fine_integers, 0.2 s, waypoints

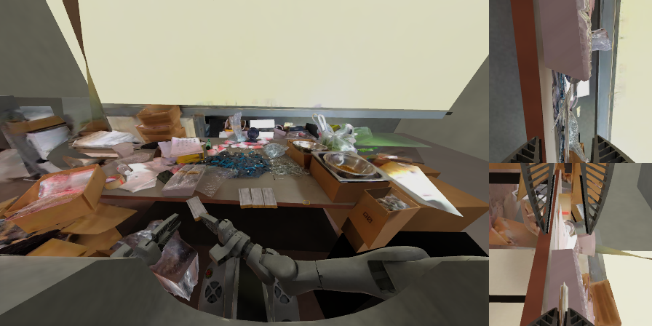R 176 214 38, 59 81 0, 1 0 100, 4. L 154 325 40, 94 -33 0, 0 0 100, 38. Base. Camera -237 23 564, 86 0 -51, 0 -100 0
17648,21362,3784,6109,18670,18606,374,15367,32525,4022,13491,9537,9618,3847,0,0,0

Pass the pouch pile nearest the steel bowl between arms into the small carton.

18039,22729,3937,5779,18790,18718,193,15366,32525,4012,13512,9535,9608,3948,-1,1,-1
